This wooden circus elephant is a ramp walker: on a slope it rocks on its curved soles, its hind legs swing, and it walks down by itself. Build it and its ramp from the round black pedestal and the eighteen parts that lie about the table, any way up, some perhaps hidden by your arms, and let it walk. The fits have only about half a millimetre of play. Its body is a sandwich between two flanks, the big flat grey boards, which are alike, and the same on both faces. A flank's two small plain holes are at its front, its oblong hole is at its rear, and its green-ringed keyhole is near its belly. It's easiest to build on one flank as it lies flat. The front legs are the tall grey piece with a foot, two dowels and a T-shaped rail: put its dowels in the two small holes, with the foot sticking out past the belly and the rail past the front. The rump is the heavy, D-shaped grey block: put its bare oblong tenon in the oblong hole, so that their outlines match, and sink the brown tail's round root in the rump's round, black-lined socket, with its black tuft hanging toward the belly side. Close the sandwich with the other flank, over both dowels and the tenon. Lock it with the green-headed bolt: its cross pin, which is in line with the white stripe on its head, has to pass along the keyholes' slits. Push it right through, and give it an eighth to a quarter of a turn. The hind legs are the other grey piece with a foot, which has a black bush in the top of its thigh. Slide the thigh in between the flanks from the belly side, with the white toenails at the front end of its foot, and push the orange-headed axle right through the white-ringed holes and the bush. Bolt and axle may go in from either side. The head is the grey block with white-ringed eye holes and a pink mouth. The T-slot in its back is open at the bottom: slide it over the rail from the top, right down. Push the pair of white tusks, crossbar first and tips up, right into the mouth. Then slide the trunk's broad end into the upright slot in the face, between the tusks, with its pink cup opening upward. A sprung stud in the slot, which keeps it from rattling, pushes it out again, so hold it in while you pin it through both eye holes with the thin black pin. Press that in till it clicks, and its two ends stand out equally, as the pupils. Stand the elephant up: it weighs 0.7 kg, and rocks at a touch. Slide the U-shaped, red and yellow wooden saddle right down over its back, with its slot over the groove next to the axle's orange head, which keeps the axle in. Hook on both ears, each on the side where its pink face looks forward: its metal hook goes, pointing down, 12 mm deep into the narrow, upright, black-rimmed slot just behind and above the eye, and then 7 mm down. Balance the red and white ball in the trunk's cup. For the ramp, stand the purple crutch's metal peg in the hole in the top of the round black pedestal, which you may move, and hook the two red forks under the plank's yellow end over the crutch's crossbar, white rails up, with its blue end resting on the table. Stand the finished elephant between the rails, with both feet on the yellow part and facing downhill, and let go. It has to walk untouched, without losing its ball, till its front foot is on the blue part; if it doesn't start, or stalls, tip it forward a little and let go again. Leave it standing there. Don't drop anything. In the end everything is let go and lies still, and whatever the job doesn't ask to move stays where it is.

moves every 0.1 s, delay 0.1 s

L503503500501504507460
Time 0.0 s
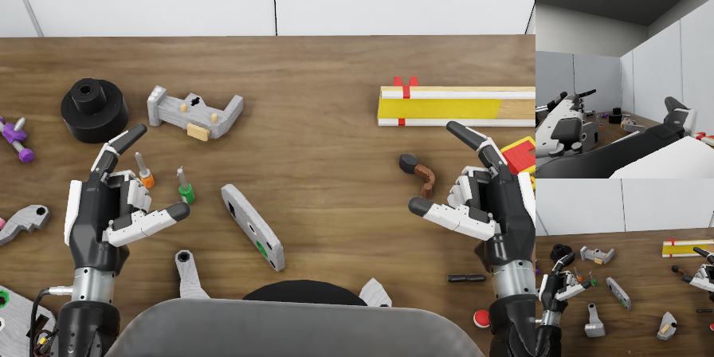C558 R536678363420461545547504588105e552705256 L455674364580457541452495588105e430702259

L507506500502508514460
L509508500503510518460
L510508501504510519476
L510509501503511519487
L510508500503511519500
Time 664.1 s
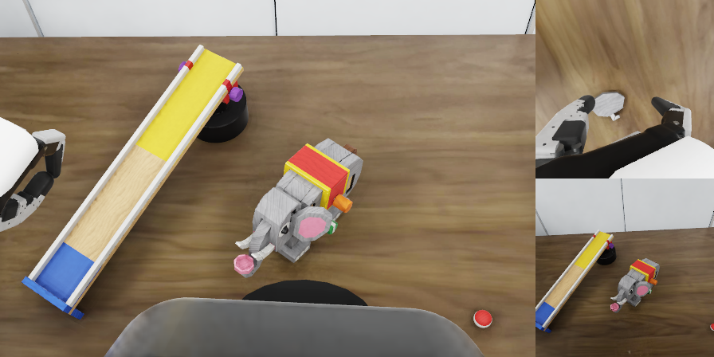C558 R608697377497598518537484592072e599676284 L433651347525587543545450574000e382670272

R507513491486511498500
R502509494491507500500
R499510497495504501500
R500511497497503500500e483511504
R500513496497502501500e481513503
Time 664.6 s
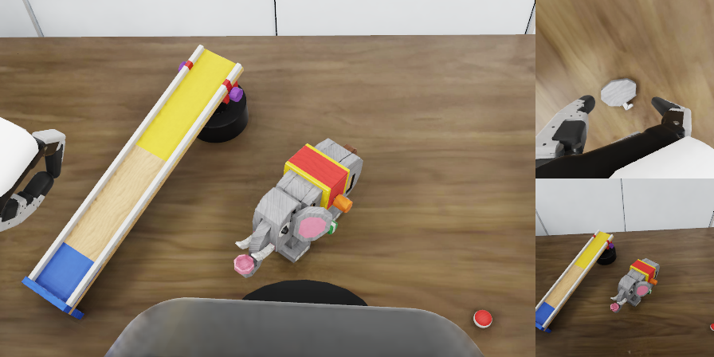C558 R612701374503600505548495587072e593678289 L433651347525587543545450574000e382670272

R497513496497501502500
R499513495496502501500
R500512495496502500500
R500511496497501500500e483510503
R500510496497501500500e479511504
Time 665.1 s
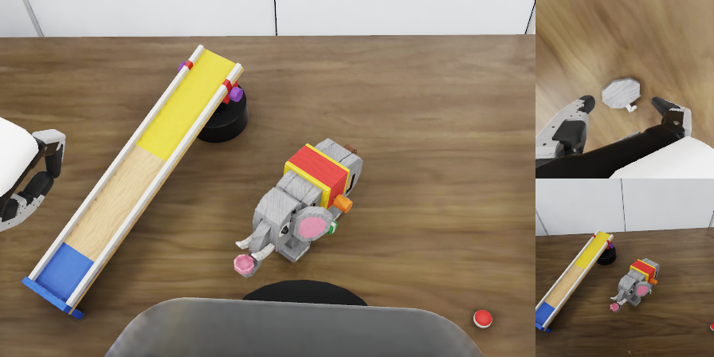C558 R612705373503600501550498586072e588682291 L433651347525587543545450574000e382670272

R496509497498501503500
R497506498
R499503499
R500502498
R500502498
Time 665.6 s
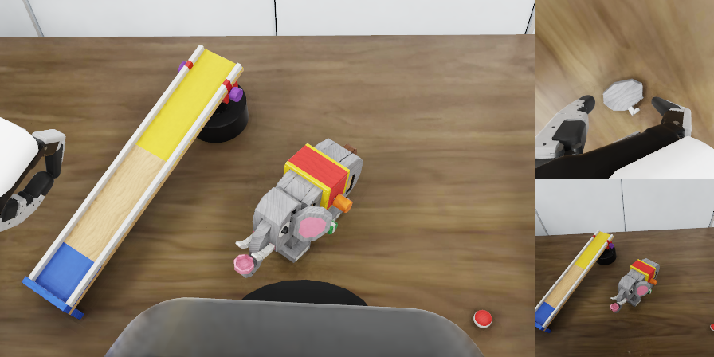C558 R611707372501600499551500586072e584684292 L433651347525587543545450574000e382670272

R499502499
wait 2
R500506499
R500510499
R500512499
R500511499499499500500e483509501
R499507500e481508503
R496508501
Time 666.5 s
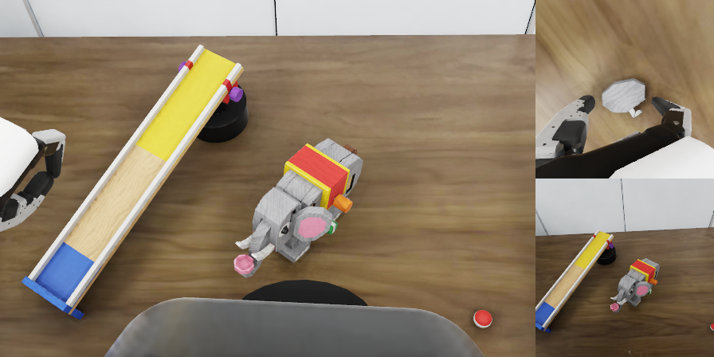C558 R612712371502600497551502586072e581686292 L433651347525587543545450574000e382670272

R498507502
R500507501
R500505500501500500486e489504501
R499504500500500500486e488504502
R499504499500500501484
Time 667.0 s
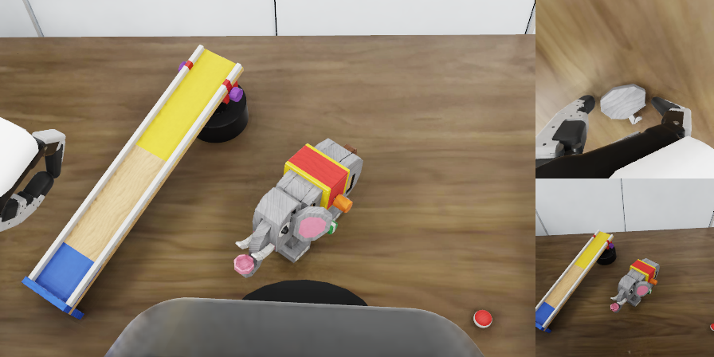C558 R611713372502600499550500586069e577687292 L433651347525587543545450574000e382670272

R499504499500500501490
R499504499500500500484
R499504500500500500488
R499503499499500500490
R499503499499500500490
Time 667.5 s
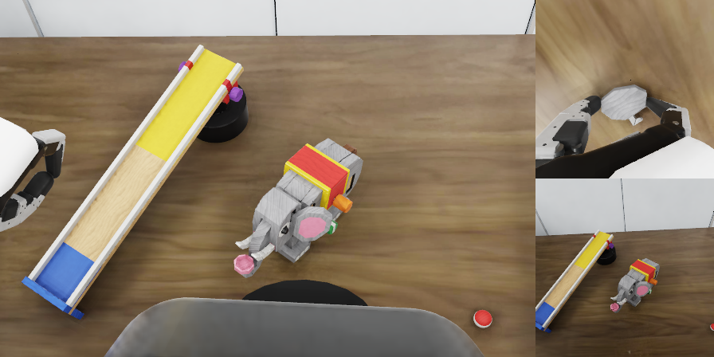C558 R611713373502600499550500586056e576687293 L433651347525587543545450574000e382670272

R499503499499500500490
R500502499
R499503499
R500502499
R500502499
R500502499
R500502499
R500502499
R500502500
R500502499
R500502499
R500502499
R500502499
R500502499
R500487500500500501490
R499472500
R500474501
R501465507508495501490
R500459508511491504490
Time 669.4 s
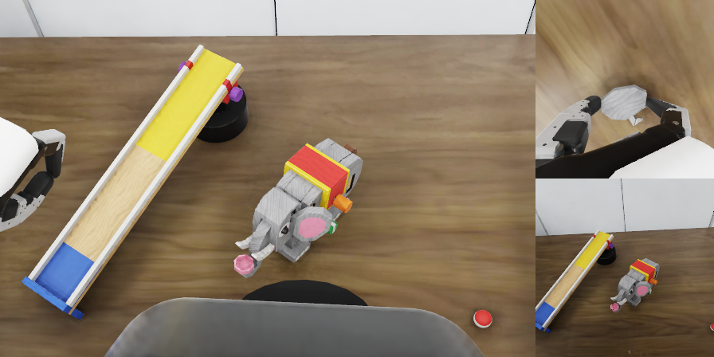C558 R610709372499600498549503587055e577686294 L433651347525587543545450574000e382670272

R504460505511493503490
R505463505512493504490
R501465506514490507490
R502466506515489508490
R505467504515490508490
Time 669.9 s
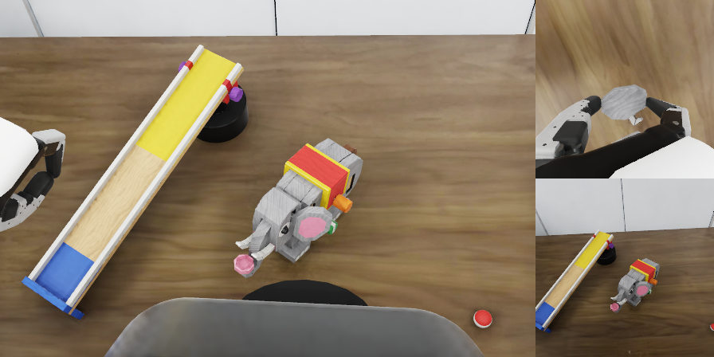C558 R607694375485598515534491594055e583684292 L433651347525587543545450574000e382670272

R504470504515491509490
R503472505515491509490
R502475504514492510490e521492489
R501476504513492511490e523491488
R503479502511492511490
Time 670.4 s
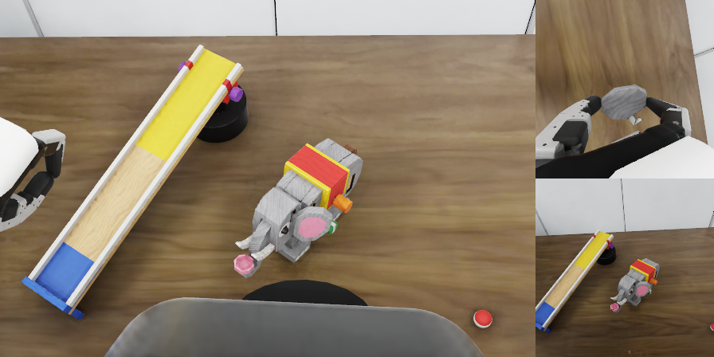C558 R605680379460584537521469593055e589682289 L433651347525587543545450574000e382671272

R500482503511491512490
R497480504512492513490 L510501500505505504534
R497480504511493514490e511493497 L520503500510509508534
R495478504511493515490e512492497 L526506500512512510522
R495482502509493514490 L529507499512512510505
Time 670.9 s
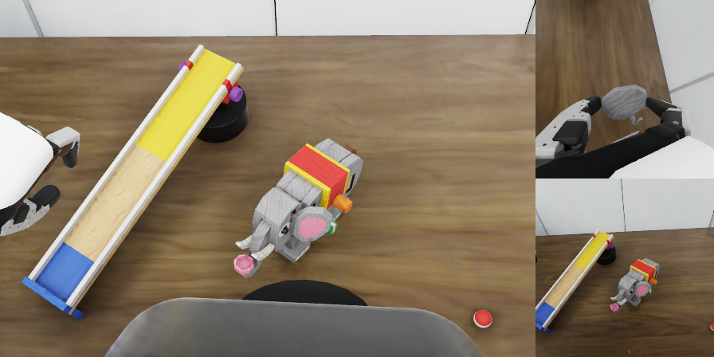C558 R602671380436563544516455588055e593680287 L438652347522583551556447563025e384673272

R492485502508493516490 L528507499512512510500
R490484502508494517490 L529507498512512510500
R488482502508494518490e499499503 L528506498512512510500
R487483501507494518490e498500503 L528506498511512510500e496495502
R485489500504494517490 L528506499511512510500e492490503
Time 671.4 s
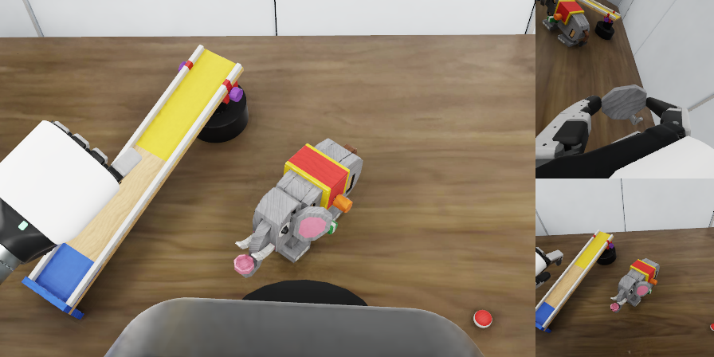C558 R597665380416533542522449583055e593680288 L451654347519573565575446539025e388677273

R484488499504494518490 L528508498511513511500
R480488499503494519490 L528507499512513511500
R481487498502495519490 L527506499512512511500e498494511
R480487497500496520490 L528505500512512510500e495490513
R478488495500496520490 L528506499511513511500
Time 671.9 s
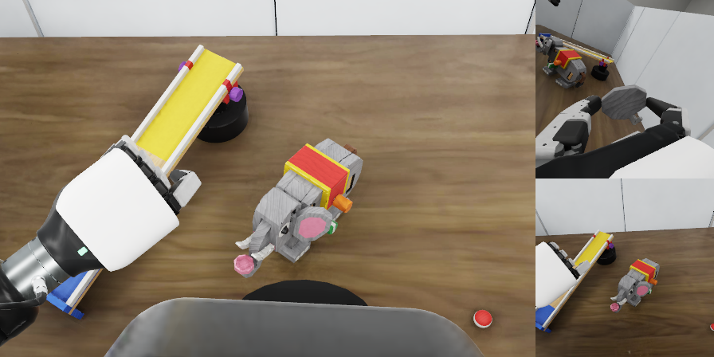C558 R588660380407502536531456584055e585684289 L463656346520561577589456512026e387675277

R477491493499496519490 L527507500511512511500
R476492492498496519490 L527506499512512511500
R476491491496496519490 L528505499512512510500e497486521
R475492490495497519490 L528505499511512511500e496482523
R474492489494497518490 L527506499512512512500
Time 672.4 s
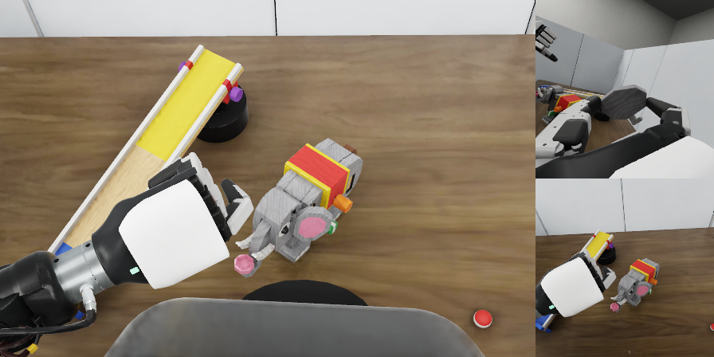C558 R577657377409471530538473589055e573692287 L476658346526548584595473487026e388671285

R473493488493497518490 L527505500512513511500
R472494487492497517490 L528506499512513511500e502483527
R471495486491497517490e477513482 L528505500512512511500e502478529
R471496485490496516490e520509462 L527505499512512511500
R469499485489496514490 L527504500512512511500
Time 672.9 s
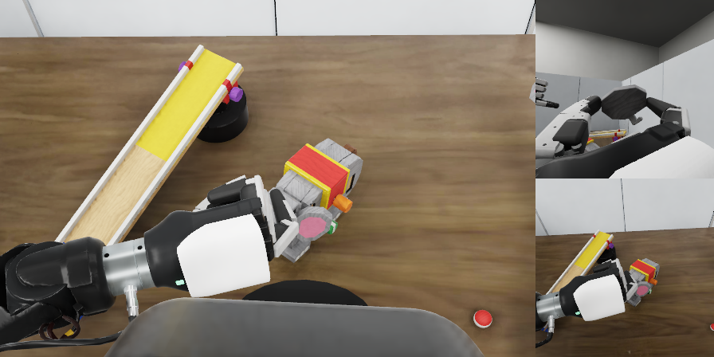C558 R566655373421447532539497592055e563698281 L487660346534535587594493466026e389665295

R465510485485494508490 L527504500512512511500e509478531
R464509484485494509490e536495473 L528505500512512511500e509473533
R462507484485493509490 L528504500513513511500
R463505483486493509490 L527504500513512512500
R464504483486493509490 L527504500513512511500
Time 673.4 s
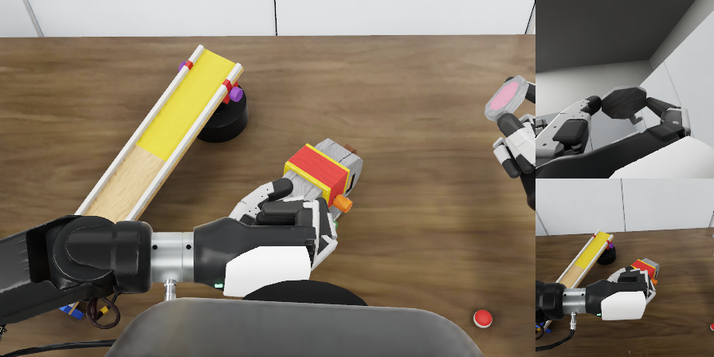C558 R551657367435437542528532591055e577698266 L500662346546522586584521450026e395654309

R464505483485493509490 L528504499513512511500e518470532
R465506483485493508490e510496499 L528505500512512511500e519464532
R466507483485492508490e507497501 L527503501514512512500
R469513484487492507490 L525503502513511511500
R474515487489494505490 L523503499510510509500
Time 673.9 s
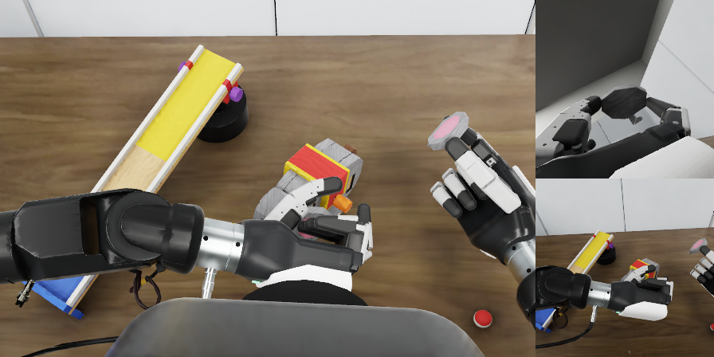C558 R537662362441439552512557581055e580697264 L511664345558513581570544443026e403644320

R480516489491495504490e508497499 L518503500508508507500e519470520
R486508492495496503490e516492502 L511502500505504505500e513469515
R494501496 L509501506503502503500
R498497499 L510501510502501502500
R498494499 L510501511e513487509
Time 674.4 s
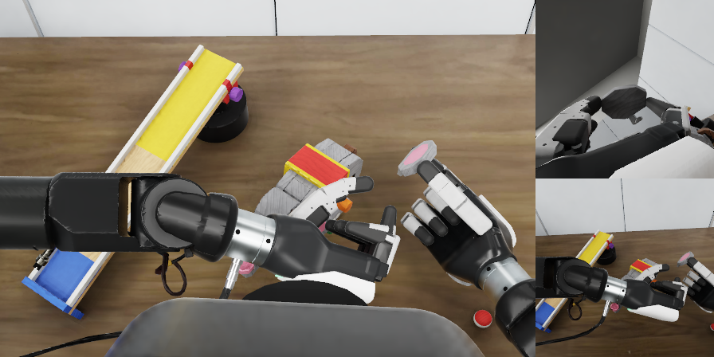C558 R531669359442441556504567574055e582695263 L518665346564510576560555442026e411635327

R498494499e520488508 L510501507501502501500e512485508
R498495499e524485510 L508501507
R498497499 L506501507
R498498499 L506501505
Re514490506 L506501504500501501500e509491505
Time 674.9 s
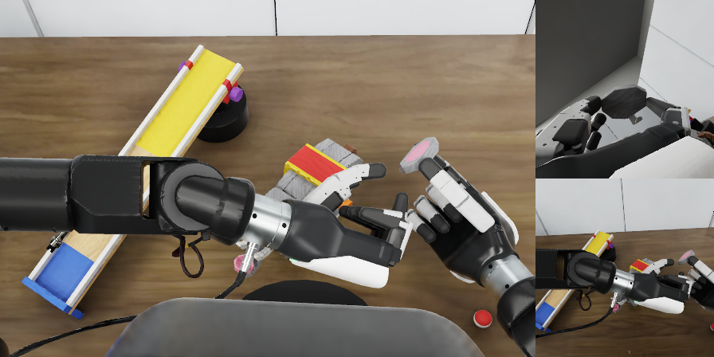C558 R531668359441441556505566575055e588692265 L522665350564510576559557443026e415632330

Re517488507 L506501504e509489505
L504501503
L502500502
hold
hold
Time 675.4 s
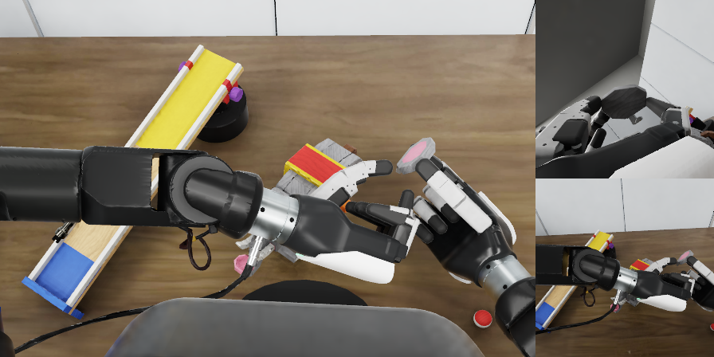C558 R530668358441441555504566575055e590690267 L523666351565510575558557442026e418629331

hold
hold
hold
hold
hold
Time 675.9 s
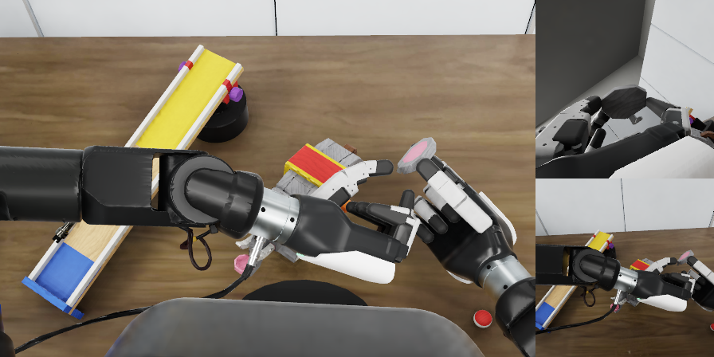C558 R530668358441441555504566575055e591690267 L523666351565510575558557442026e418629331

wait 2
L504500505501501500500
L506500509502502501500
L507500510502502501500
L506500507
L504501505502501501500
L504501504
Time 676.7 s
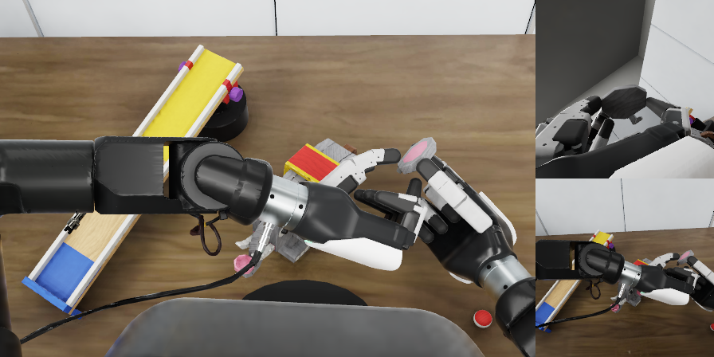C558 R530668358441441555504566575055e591690267 L526666355566509575557558442026e421629332

L504500505502502501500
L505500505502502501500
L504500505
L502501502501501501485
L500501500501501501485
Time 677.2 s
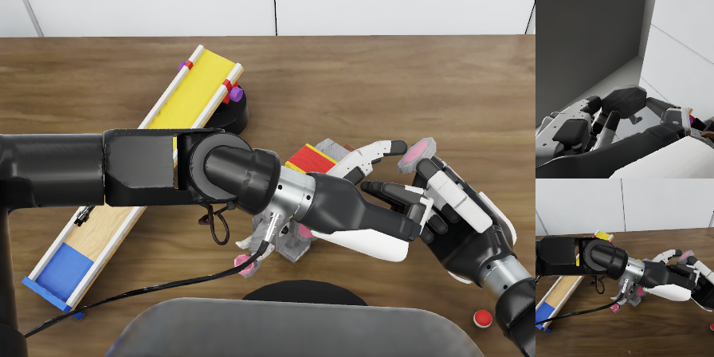C558 R530668358441441555504566575055e591690267 L528666357567509574556559443025e423629332

L500501499500501501494
hold
hold
hold
hold
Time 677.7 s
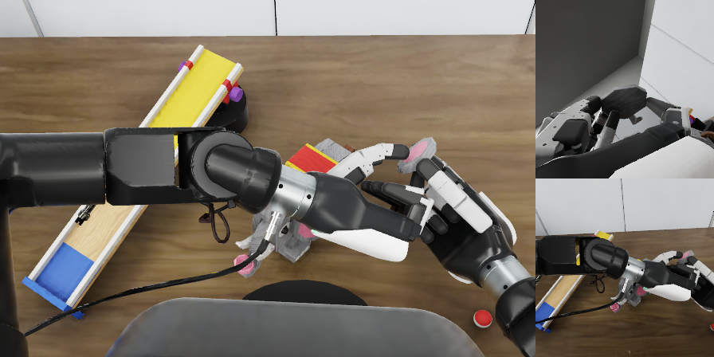C558 R530668358441441555504566575055e591690267 L528666357567509574555560442017e423629333

L500500499500500500492
L500500500501500500492
hold
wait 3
L500500500500500500495
L500500500500500500495
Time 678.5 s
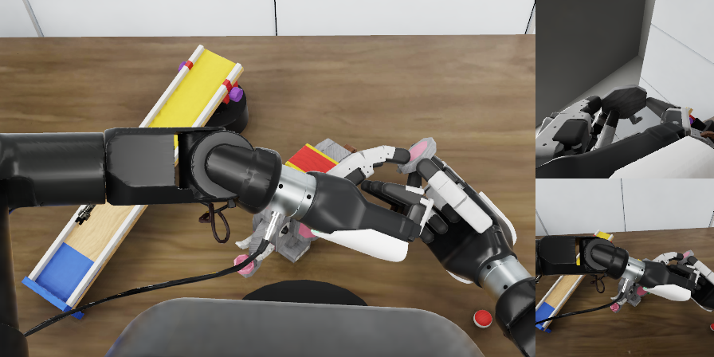C558 R530668358441441555504566575055e591690267 L528666357567509574555560443009e423629333

hold
hold
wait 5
R501500500500500500528
R501500500500500500528
R500500500500500500514
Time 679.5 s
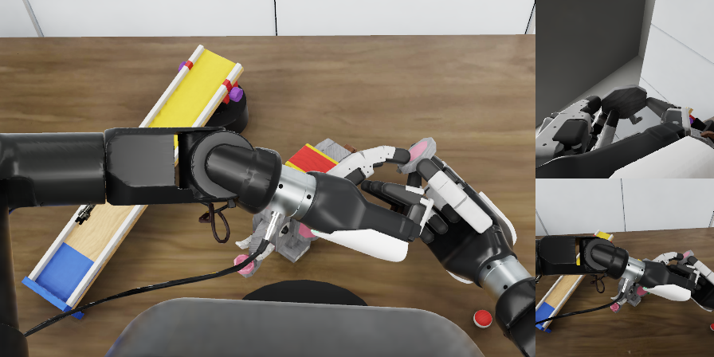C558 R530668358441441555504566575066e591689267 L528666357567509574555560443009e423629333

R500501500500500499505
hold
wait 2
R505505496
R510509492
R509510493
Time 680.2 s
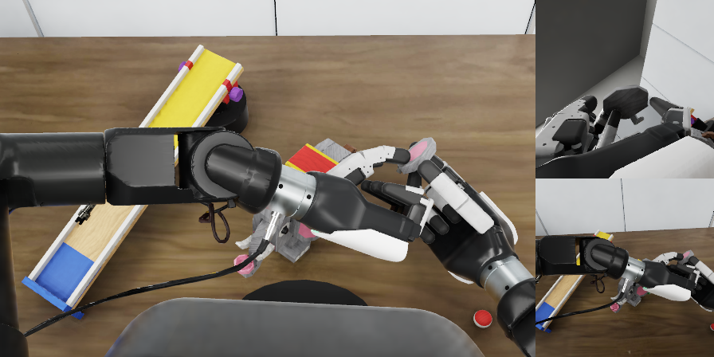C558 R531668357440440554503565576067e592689266 L528666357567509574555560443009e423629333

R509511493
R508509493
R510510494e509495490
R509509495e509495492
R507508496
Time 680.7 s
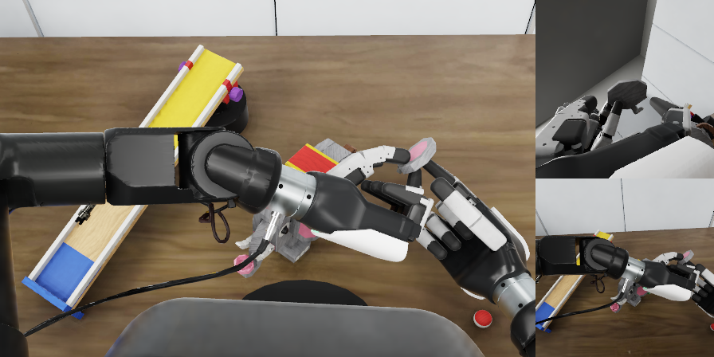C558 R535671354441440554504565576068e595688260 L528666357567509574555560443009e423629333

R505508495
R506508495
R505507495
R504506497
R503504499
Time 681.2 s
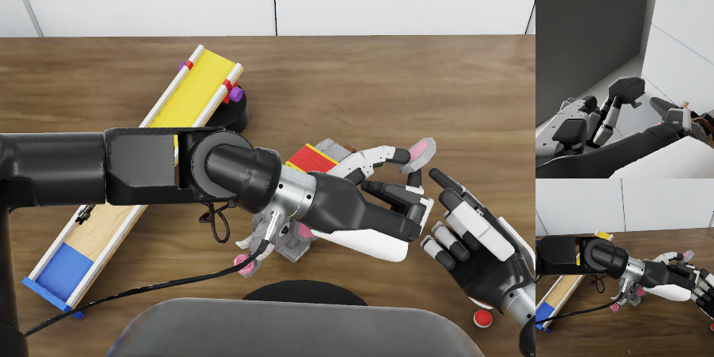C558 R536673352440441554503566575068e597687258 L528666357567509574555560443009e423629333

R502502500
R501502500
hold
hold
hold
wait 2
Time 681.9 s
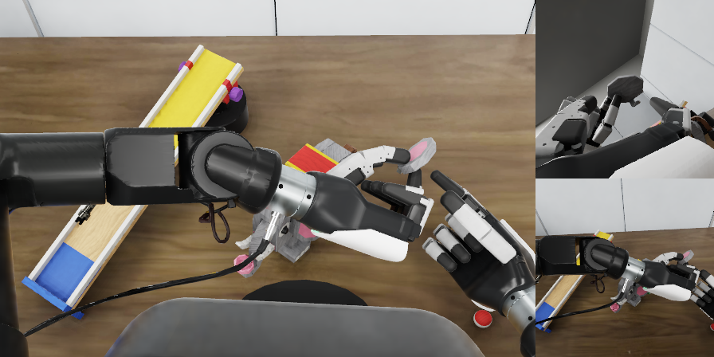C558 R537674352440441555504566575068e597687257 L528666357567509574555560443009e422628332

hold
L493492501494495500497
L487484502488489499497
L484480504487486498497
L483482506488486499497
L483487505488486499497e491475498
L483489505488486499497e493472498
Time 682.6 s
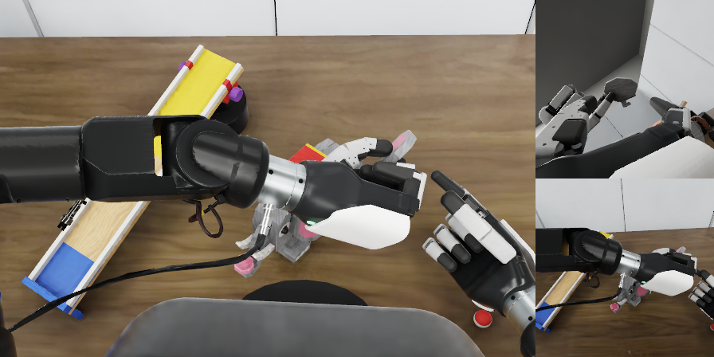C558 R537674352440441555504566575068e597687257 L522662358552526581567547442009e419625332

L482490505489486500497
L482492505488486500497
L482493505487486499497
L483493505487486499497e495475496
L483494505488486499497e497471496
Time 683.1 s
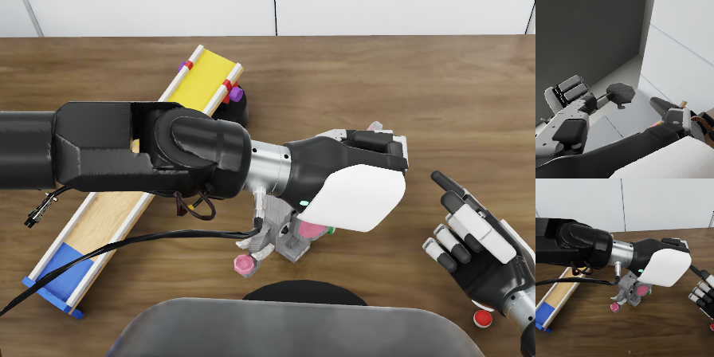C558 R537674352440441555504566575068e597687257 L514659359532546582581532450009e416616330

L482493506489486500497
L482495506488486500497
L482497506488486499497
L483498506488486499497e496484495
L482498506487485499497e497482495
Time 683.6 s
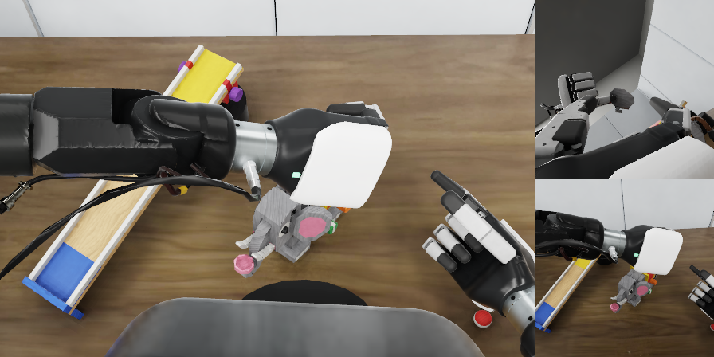C558 R537674352440441555504566575068e597687257 L506659361514566574591521464008e414608329

L482498507488485500497
L482499508488485500497
L482501508487485499497
L482501508487485499497
L482502508488485499497e497491496
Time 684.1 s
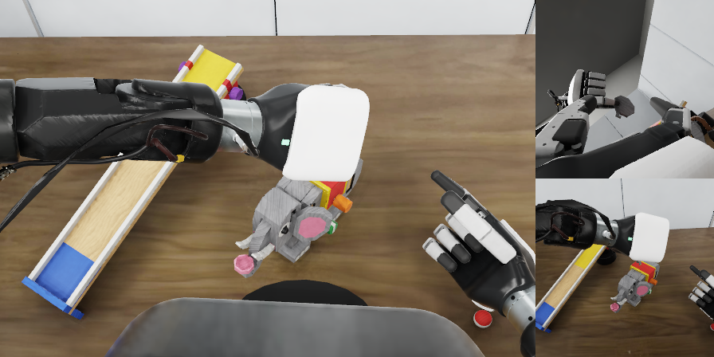C558 R537674352440441555504566575068e597687257 L497661363497584555598513485008e412603327

L482503507488486499497e498490496
L481505507487486500497
L480505509487485500497
L480507508487485500497
L481509507487485500497
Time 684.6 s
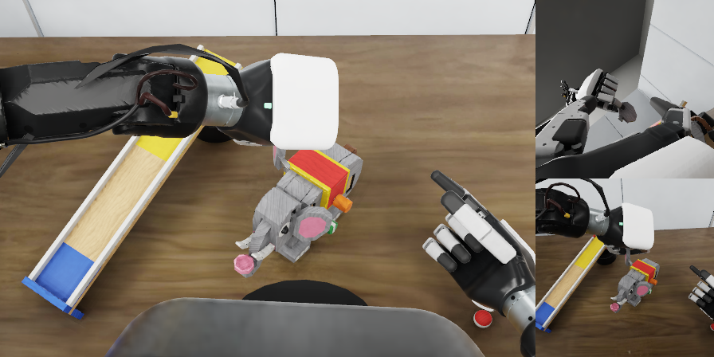C558 R537674352440441555504566575068e597687257 L490663365487594531599511506008e411602326

L481511506486485500497
L480513506486485500497
L481520505487486500497
L483525505489488500497
L487523503491491500497
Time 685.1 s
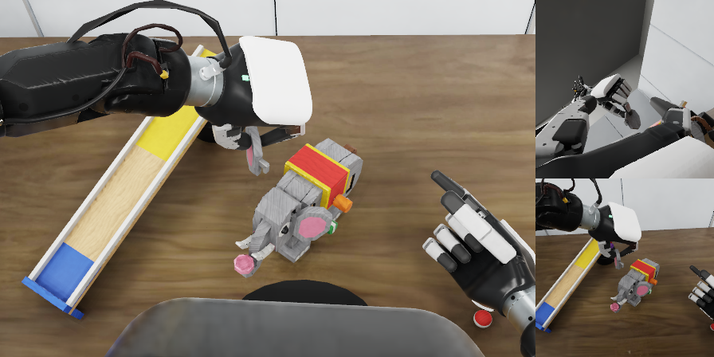C558 R537674352440441555504566575068e597687257 L482670367484598507596514525008e410604326

L493521501495495500497
L497517500
L499515499
L500513500
L500511500
